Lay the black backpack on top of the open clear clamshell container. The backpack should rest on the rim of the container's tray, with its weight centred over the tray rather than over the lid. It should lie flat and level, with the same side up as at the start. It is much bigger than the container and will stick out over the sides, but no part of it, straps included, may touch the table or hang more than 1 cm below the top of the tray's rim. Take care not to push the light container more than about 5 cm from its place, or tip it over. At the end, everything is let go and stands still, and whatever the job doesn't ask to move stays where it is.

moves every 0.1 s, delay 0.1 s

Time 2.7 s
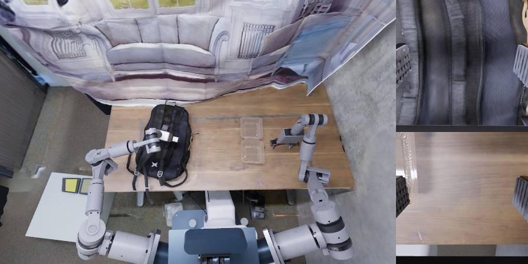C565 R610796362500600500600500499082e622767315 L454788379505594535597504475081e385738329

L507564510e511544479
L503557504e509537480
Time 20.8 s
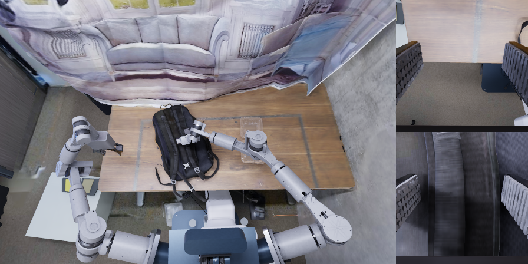C565 R479811385486591540597504525068e555712328 L393758344500600500600500501067e356731318

R500503500
R500503500
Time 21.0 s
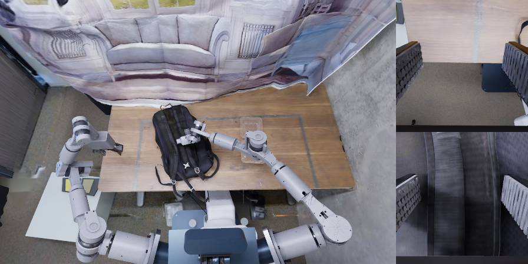C565 R479812385486591540597504525068e555712328 L393758344500600500600500501067e356731318

R500500500
R500500500
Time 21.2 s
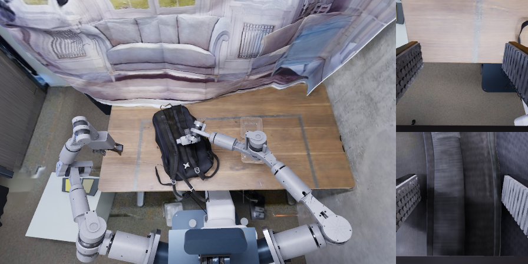C565 R479812385486591540597504525068e555712328 L393758344500600500600500501067e356731318

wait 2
R500499500500500500496
R500498499
R501497499500500500489
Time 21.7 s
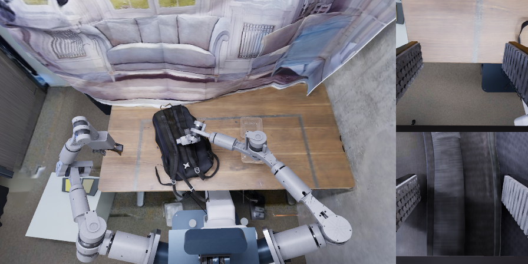C565 R479812385487591540597503525067e555712328 L393758344500600500600500501067e356731318

R501497499500500500492
R500498500500500500460
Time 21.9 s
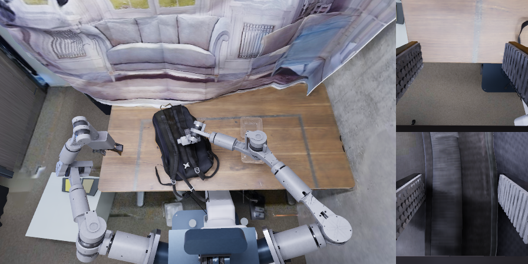C565 R479811385487591540597502525057e555712328 L393758344500600500600500501067e356731318

R500500500500500500460
R500501499500500500460
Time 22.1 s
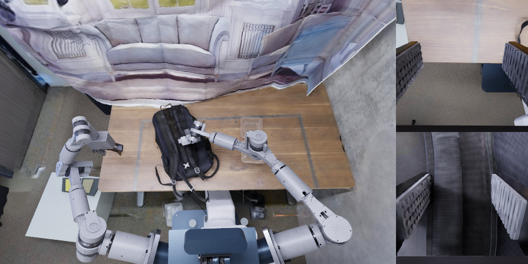C565 R479811385487591540597503526051e555712329 L393758344500600500600500501067e356731318

R500500500500501500460
R500500500500501500460
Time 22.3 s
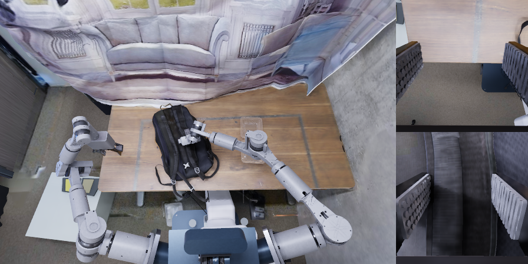C565 R479811385487591540597503526051e555712329 L393758344500600500600500501067e356731318

hold
hold
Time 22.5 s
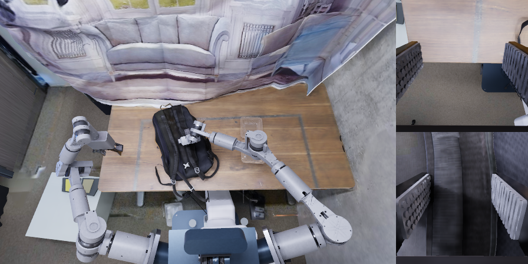C565 R479811385487591540597502526051e555712329 L393758344500600500600500501067e356731318

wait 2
R500492500
R500485500
R501472500
